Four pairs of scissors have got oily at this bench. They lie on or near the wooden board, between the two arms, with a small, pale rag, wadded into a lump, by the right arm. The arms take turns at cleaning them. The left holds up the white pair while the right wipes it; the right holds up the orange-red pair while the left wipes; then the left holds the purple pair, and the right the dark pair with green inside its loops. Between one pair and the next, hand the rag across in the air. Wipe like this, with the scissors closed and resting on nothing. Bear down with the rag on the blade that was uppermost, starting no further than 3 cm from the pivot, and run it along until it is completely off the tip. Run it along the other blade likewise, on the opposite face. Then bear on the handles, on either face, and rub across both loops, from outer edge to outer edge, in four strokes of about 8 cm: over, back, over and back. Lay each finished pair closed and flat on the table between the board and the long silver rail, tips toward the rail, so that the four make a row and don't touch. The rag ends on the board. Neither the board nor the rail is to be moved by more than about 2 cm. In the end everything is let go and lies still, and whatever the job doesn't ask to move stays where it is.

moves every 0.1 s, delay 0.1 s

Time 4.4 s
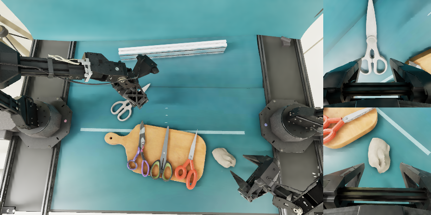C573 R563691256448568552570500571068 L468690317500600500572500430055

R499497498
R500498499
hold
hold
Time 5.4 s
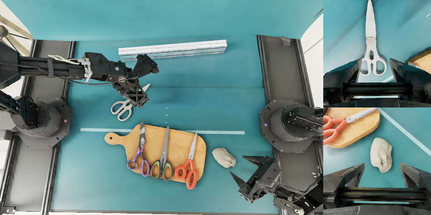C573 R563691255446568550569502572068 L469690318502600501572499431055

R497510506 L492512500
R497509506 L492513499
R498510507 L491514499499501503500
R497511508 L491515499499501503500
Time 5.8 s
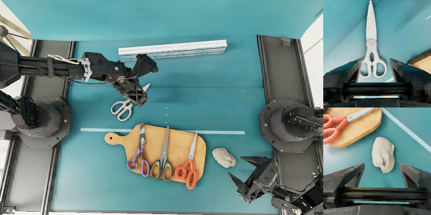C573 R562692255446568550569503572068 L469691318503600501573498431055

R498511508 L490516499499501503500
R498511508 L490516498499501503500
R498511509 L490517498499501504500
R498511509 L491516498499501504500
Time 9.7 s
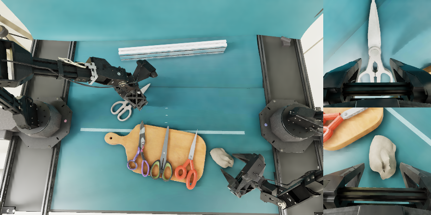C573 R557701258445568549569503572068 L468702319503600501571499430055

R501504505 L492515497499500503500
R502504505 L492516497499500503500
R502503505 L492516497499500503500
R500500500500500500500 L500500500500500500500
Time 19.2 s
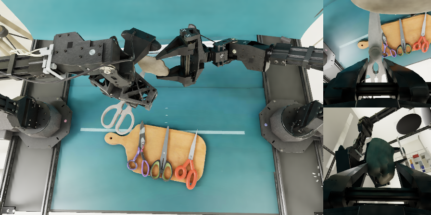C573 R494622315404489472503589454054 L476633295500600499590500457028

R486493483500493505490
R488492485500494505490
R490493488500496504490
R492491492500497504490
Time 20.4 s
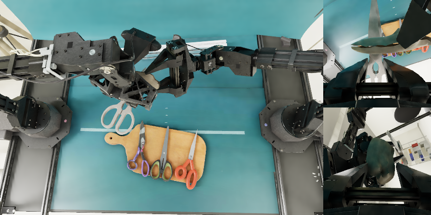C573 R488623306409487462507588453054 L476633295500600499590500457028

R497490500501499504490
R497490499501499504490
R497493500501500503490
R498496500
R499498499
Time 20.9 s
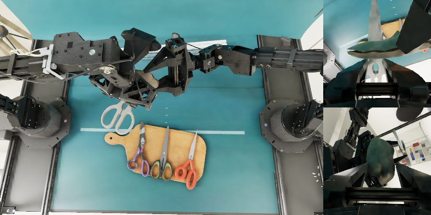C573 R487621306409484461505589454054 L476633295500600499590500457028

hold
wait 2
R499503500
R498506499
R498504499
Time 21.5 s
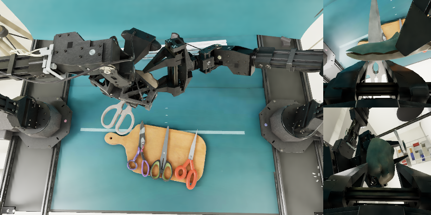C573 R487621306409484461504589454054 L476633295500600499590500457028

R498505498
R498506499500499500490
R499505499
R499505500
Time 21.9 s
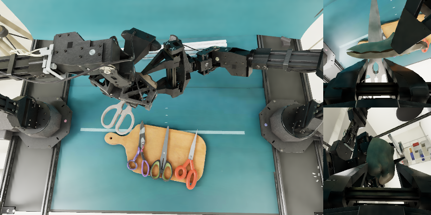C573 R486623305410484461504589454054 L476633295500600499590500457028

R499506500
R499508500
R500509499
R500510499
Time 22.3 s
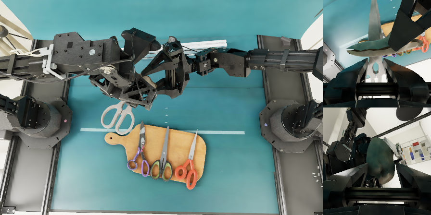C573 R485625305410484460504589454054 L476633295500600499590500457028

R501511498
R501513499
R500500500500500500490
hold
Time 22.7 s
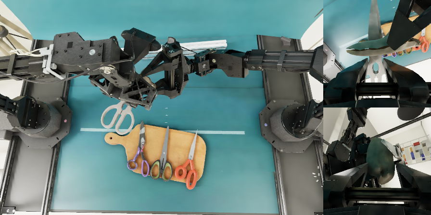C573 R485625305410482460502589455054 L476633295500600499590500457028

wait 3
R502503501
R503506503500501498490
R506510509501502497490
R510515515502503496490
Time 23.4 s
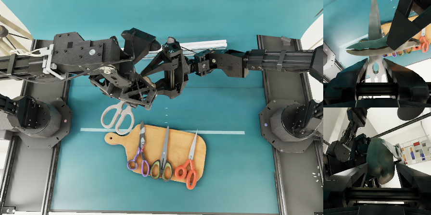C573 R485625305410482460503589455054 L476633295500600499590500457028

R512516521503505496490
R513517527504507495490
R513519528505507495490
R513518527505507496490
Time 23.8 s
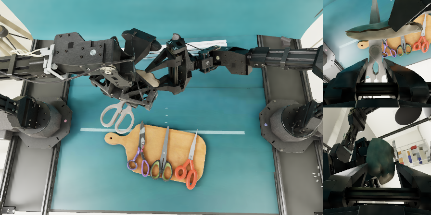C573 R488628310408486463503591458054 L476633295500600499590500457028

R513519524505506497490
R512519522505506497490
R512519520504505497490
R512520519504505497490
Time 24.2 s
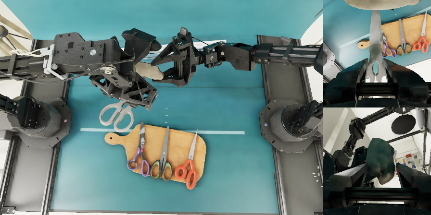C573 R491633318405491469503593463054 L476633295500600499590500457028

R511522518503505497490
R510523519503505497490
R511522520502505498490
R511520521501506499490
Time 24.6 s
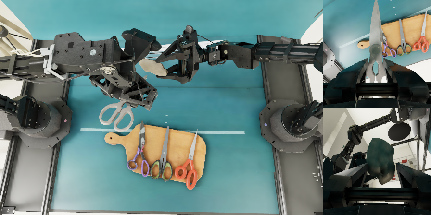C573 R494639323404495473504594467053 L476633295500600499590500457028

R508522514502506503490
R505526507503506507490
R500531498505506511490
R498536492506506514490
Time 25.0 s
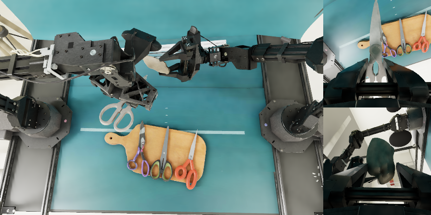C573 R496645328403490480496596473053 L476633295500600499590500457028

R495536485507506516490
R495536484507506516490
R492522477506502513490
R490508471504499510490
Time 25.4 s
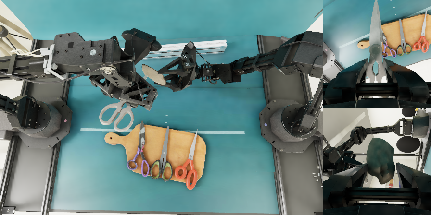C573 R493657323405474483476596484053 L476633295500600499590500457028

R486494466503495507490
R485485465502493505490
R488486470502494504490
R489485474501495503490
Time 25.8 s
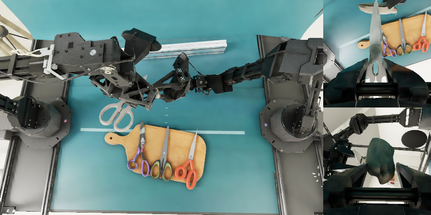C573 R488656312408467477470594485053 L476633295500600499590500457028

R491484479501495503490
R492484481501495503490
R494484484501496503490
R496485487501497503490
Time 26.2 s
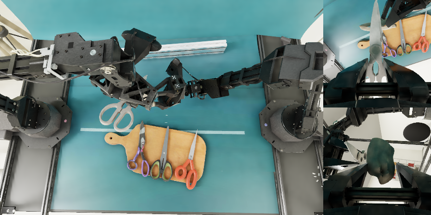C573 R484654304410466471470594484053 L476633295500600499590500457028

R498486490501498502490
R499486493501498503490
R499486493501498503490
R499487492501498503490
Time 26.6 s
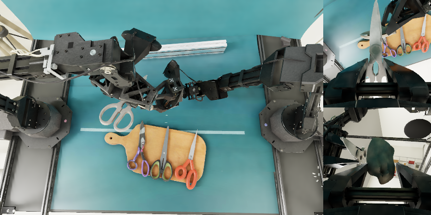C573 R483652301411466469469594484053 L476633295500600499590500457028

R498487492501498502490
R498487492501498502490
R499488494
R501489496
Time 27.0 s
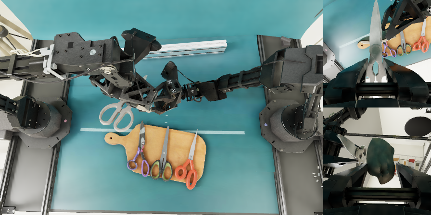C573 R481651298412466467469594484053 L476633295500600499590500457028

R502489498
R502490499
R502490499
R502490499
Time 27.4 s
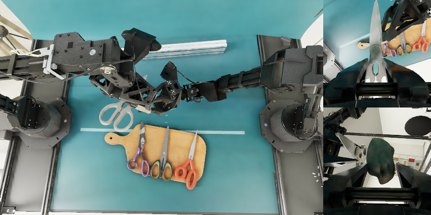C573 R481650298412465466469594484053 L476633295500600499590500457028

R501492499
R501496500
hold
hold
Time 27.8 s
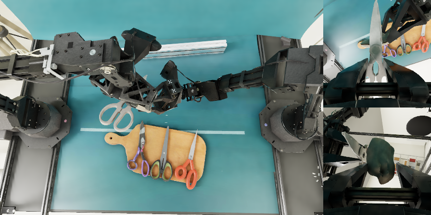C573 R482648298413464466468593484053 L476633295500600499590500457028

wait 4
R501497501
R502495502
R502494503
R502495504
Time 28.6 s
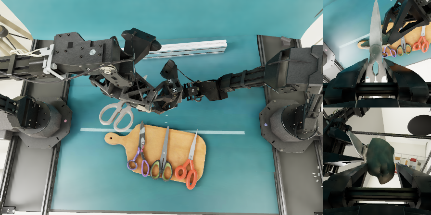C573 R482646297414463466467593484053 L476633295500600499590500457028

R502496505
R502497506
R503496507
R500500500500500500490
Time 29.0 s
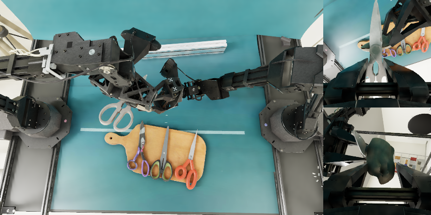C573 R482644297414464465468593484053 L476633295500600499590500457028

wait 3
R502498508500502500490
R503497513500503500490
R507498519499504500490
R511498526499506499490
R513497531499507499490
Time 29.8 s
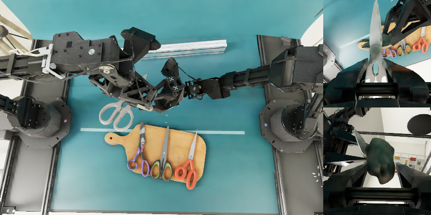C573 R483644299413464466468593484053 L476633296500600500591500458028

R513498532499507499490
R513497530499507499490 L500501498
R514496530499507499490
R514495529499506499490
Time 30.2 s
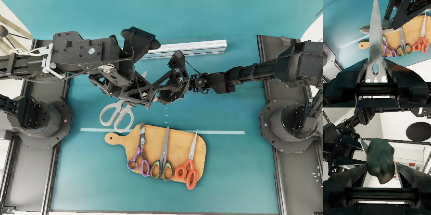C573 R487644307411465472468594485053 L476633296500600500591500458028

R513496528498505498490
R513495526498505498490
R513495525499505498490
R512494524499505497490
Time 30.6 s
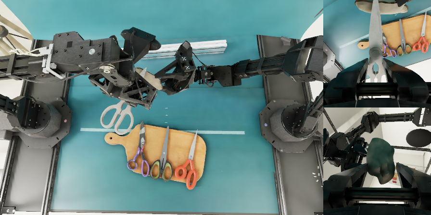C573 R491641315409465477468593486053 L476633296500600500590500457028

R512494523499504497490
R511497522499504497490
R511500523499504497490
R511504521499504496490
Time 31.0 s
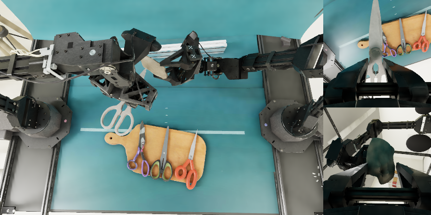C573 R495637323408465481468594487053 L476633295499600499590500457027

R510506520499504496490
R510507513499503496490 L500500501499497501490
R510507506498501496490 L499501500497495501490
R515507502498500495490 L499503499493490503490
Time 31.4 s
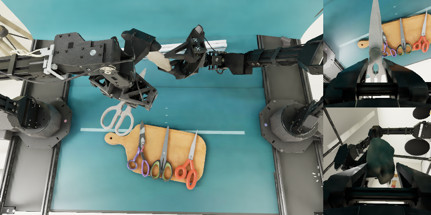C573 R498637328407467484469594487053 L476633295499600498591500458027

R520506501498499494490 L500504499490485504490
R524506501498499494490 L500505500488482506490
R525506501498499494490 L500504499487482506490
R525506499498500493490 L500504499487483506490
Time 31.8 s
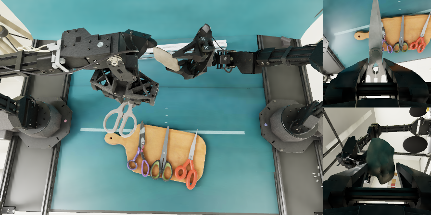C573 R504636327406471483473595486053 L475635294494599487597502475027

R525506498498499494490 L499504499487483507490
R524506496499499494490 L499504498487483508490
R524506495499499494490 L498504498487483509490
R522504493499499494490 L498505497486484510490
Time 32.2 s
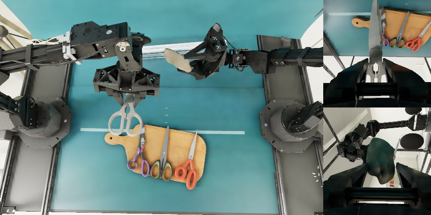C573 R513635326405475481477596485053 L476636293491595471600508495027

R521504491499498495490 L498506497486484511490
R517503488500497495490 L497507497486484512490
R513502486500496495490 L497507497486484512490
R507502485501494496490 L496506497486485513490
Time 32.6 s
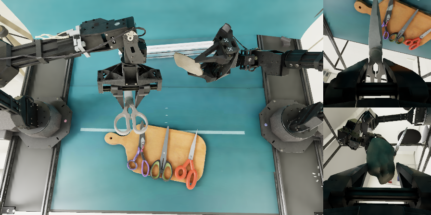C573 R519633321405478477481597485053 L476637292487588455597521513027

R503503485501494496490 L496506497486485513490
R498504486501493496490 L496506496486486514490
R494503485501493496490 L497505497486486514490
R491501486501492497490 L497505497485487515490
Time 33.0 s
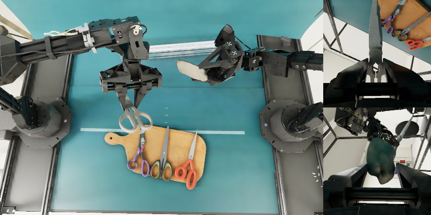C573 R521632315407481469484598487053 L475639291484578440589538525027

R489500487502492497490 L497504497485487515490
R487502489502492497490 L497504497485488516490
R486503490502492497490 L497504496485488516490
R485504492501493497490 L497503496485489516490
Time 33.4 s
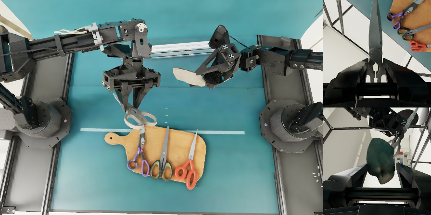C573 R518629310410483459487598489053 L475641291481565426576557531027

R484506492501493496490 L497503497485489517490
R483506492501493496490 L497503497485489517490
R482506492502493496490 L497503497484489517490
R482507493502493496490 L497502497484490517490
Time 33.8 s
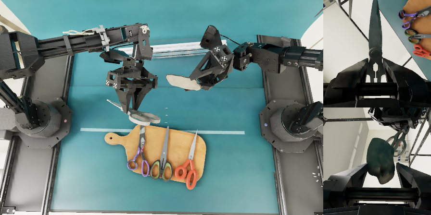C573 R514628306414486450489599491053 L475642290481549415560575529027

R481507493502493496490 L497502498484491518490
R481507493503493497490 L497501498484491518490
R480507493503493497490 L498500497484492518490
R480508493503493496490 L498501498484492518490
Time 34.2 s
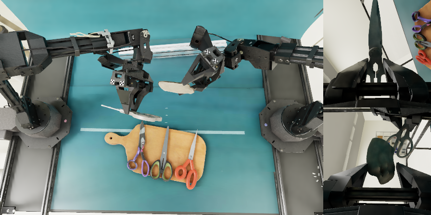C573 R509628302419490442491599494053 L475644289482531407540589522027

R481508494502494496490 L498501498485493517490
R485507497502496497490 L498500499489494512490
R486508499501497497490 L498499499490495510490
R487508500501498497490 L498499500491496510490
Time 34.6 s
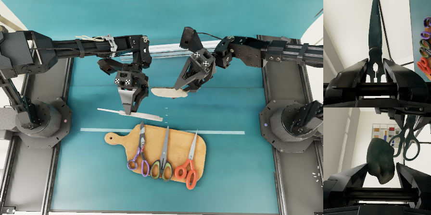C573 R505627300424493436493600497053 L475645288484516402523597512027

R487508499501498497490 L498499501491496510490
R487508498501498497490 L498499500491496509490
R489508500 L499498501493497506490
R490508500501499498490 L498498500493497507490
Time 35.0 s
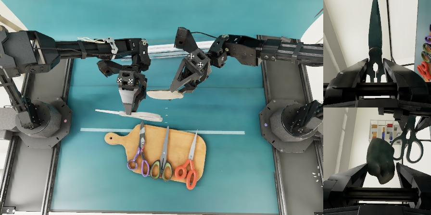C573 R502627298426495433494600499053 L475645288487507401514599506027

R489508500501498498490 L498499500493497508490
R491507501 L498499501494498506490
R493507502 L498498502496498503490
R494507503 L498498501497499502490
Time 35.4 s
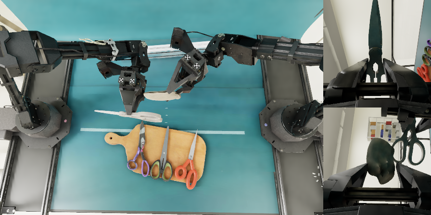C573 R501627298428497431494600501053 L475645288488503401508600502027

R495507502 L499498501497498502490
R495507502 L498498501497499502490
R495507502 L498498501
R496505503
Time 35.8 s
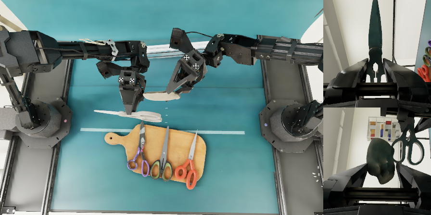C573 R500628298428497431495600501053 L474645288489501401506600500027

R497502502
R498502501
hold
hold
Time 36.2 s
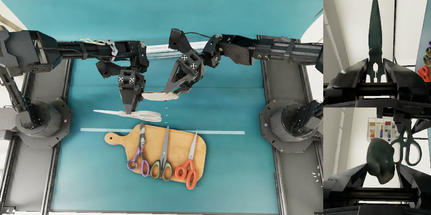C573 R499629298428497431496600500053 L474645288489500401506600499027

hold
R500505489500501498490
R500510478500501496490
R501510472500500497490
R503506474500499499490
R503501484
